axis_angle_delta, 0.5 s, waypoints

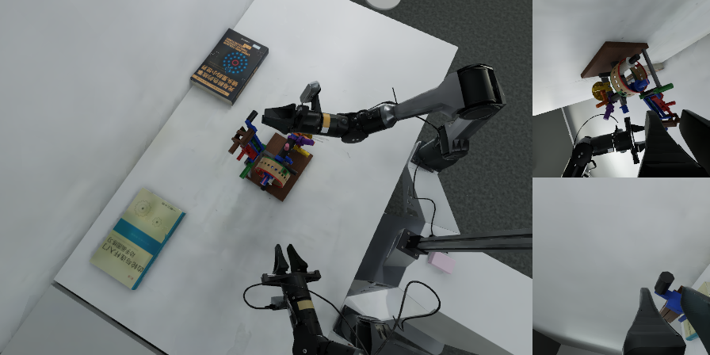R 475 -39 274, 88 44 17, 20 -1 -98, 33. L 281 218 177, 61 -64 -47, 80 49 36, 27. Camera 321 237 876, 13 -22 -97, -87 -49 0

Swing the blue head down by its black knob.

right position: 2.7 1.8 -0.2; rotation: -0.22 0.94 0.25 1.3; gripper: 3.3
left position: 0.0 0.0 0.0; gripper: 2.6
